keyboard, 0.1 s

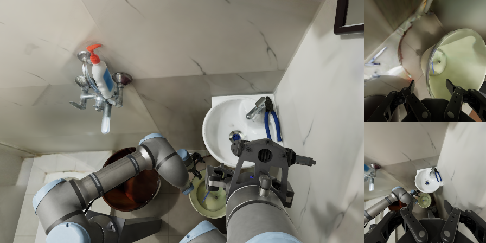R 78 483 79, 9 88 46, 98 2 -22, 87. L -74 1584 243, 21 95 -24, 66 -32 -67, 88. Camera 901, -10 92 38, 99 11 0

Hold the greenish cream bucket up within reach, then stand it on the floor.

-
